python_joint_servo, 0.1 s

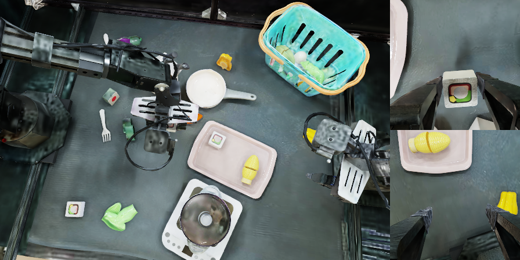R joints 20 -41 51 -14 63 44, -29 -262 152, 11 34 -94, 95 -32 -1, 62. L joints 10 14 15 -10 63 103, 37 84 58, -18 2 -98, -1 100 2, 37. Camera -139 -1 699, 26 2 -96, 12 -99 1
right.servo_j([0.347, -0.716, 0.892, -0.245, 1.102, 0.771])
right.gripper.move(0.062)
left.servo_j([0.173, 0.239, 0.264, -0.176, 1.091, 1.799])
left.gripper.move(0.037)

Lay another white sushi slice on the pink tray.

left.servo_j([0.174, 0.233, 0.252, -0.177, 1.093, 1.793])
left.gripper.move(0.025)
